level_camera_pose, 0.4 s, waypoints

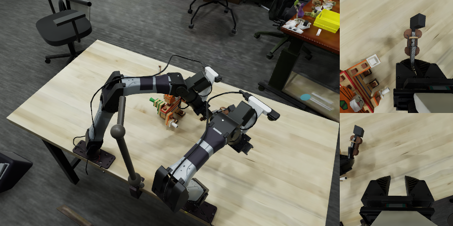R 261 848 546, 37 86 34, 67 1 -74, 45. L 179 920 736, 57 82 5, 37 -20 -91, 11. Camera 1064, 0 78 63, 100 0 0
R565712387537586534567501426045 L545730434557582505537480409011

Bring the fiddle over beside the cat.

R565712387537586534567501426046 L555750425556582509536486408000
